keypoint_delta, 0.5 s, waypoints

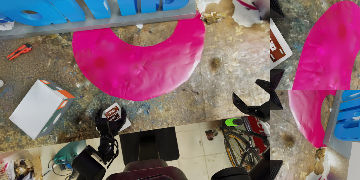R 403 693 28, -41 58 70, 87 0 50, 103. L -171 850 -80, -4 72 70, 100 -1 6, 103. Camera 852, -6 100 1, 100 6 0

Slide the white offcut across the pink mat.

L491502467501501498501500499
